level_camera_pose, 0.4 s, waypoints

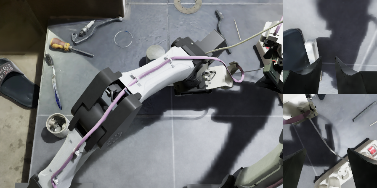R 320 712 325, -64 72 27, 39 0 92, 86. L 118 830 311, 21 98 3, 3 2 -100, 26. Camera 848, 0 94 34, 100 0 0
R580678331436572527539500592086 L530707328521598503503502400026

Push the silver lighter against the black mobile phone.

R580678331436572527539500592087 L527707331520598501504501400026
